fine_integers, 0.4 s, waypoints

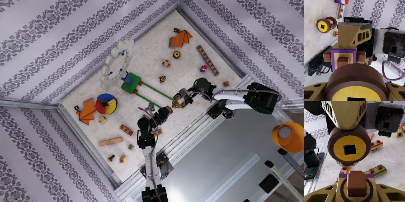R 222 -44 167, 6 100 -7, 97 -8 -24, 31. L 222 12 194, -4 -98 -19, 25 -19 95, 51. Camera 259 98 950, 9 -6 -99, -65 -76 -1
22193,-4368,16711,-14140,-10324,-10408,3103,22217,1197,19394,17523,1885,-2186,5105

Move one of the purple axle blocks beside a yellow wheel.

21408,-4132,17853,-13541,-10782,-10659,0,21463,527,18856,17607,1713,-2561,1088
